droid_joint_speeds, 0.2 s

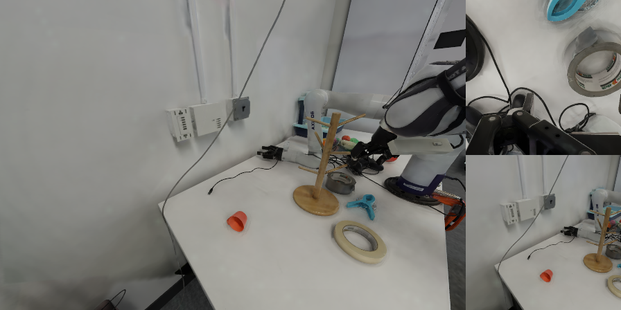R joints 9 30 -32 -120 27 161 1, 588 -287 134, 23 -20 -95, 68 73 1, 87. Camera 519 411 454, 71 -54 -45, -63 -77 -6

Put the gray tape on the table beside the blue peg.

[0.00, 0.01, 0.00, 0.00, 0.00, 0.00, 0.00, 0.00]
